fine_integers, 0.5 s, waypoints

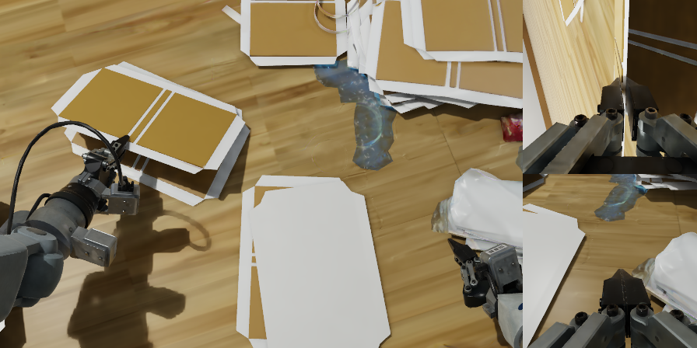R 332 -313 107, 78 20 -59, 25 -97 0, 0. L 598 150 96, 73 -46 -51, -43 27 -86, 5. Camera 123 22 1209, 32 -6 -95, -19 -98 0
33206,-31271,10679,-26786,-3474,-13661,0,59780,14962,9630,-11524,20777,-11944,466

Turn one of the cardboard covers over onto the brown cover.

33204,-31277,10678,-26802,-3495,-13664,0,58770,15668,6018,-11539,20706,-11968,2987
